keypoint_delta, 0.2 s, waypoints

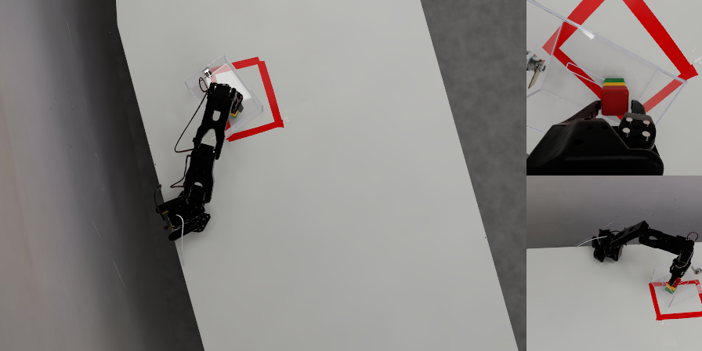R -78 1254 265, 1 100 3, 89 1 -46, 35. Camera 1324, 0 100 7, 100 0 0

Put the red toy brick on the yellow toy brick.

R496496500493501506508501499
